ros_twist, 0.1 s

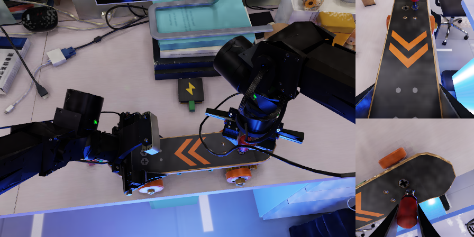R 284 -137 112, -2 -2 -100, -45 -89 3, 22. L 294 34 69, 0 -81 -58, -100 -1 1, 80. Camera 77 17 605, 49 -5 -87, -11 -99 0

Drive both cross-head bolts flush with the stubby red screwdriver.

right_twist: {linear: {x: 0.003, y: -0.001, z: -0.002}, angular: {x: -0.01, y: 0.02, z: -0.79}}
right_gripper: {position: 0.000}
left_twist: {linear: {x: 0.000, y: 0.000, z: 0.000}, angular: {x: 0.00, y: 0.00, z: 0.00}}
left_gripper: {position: 0.039}
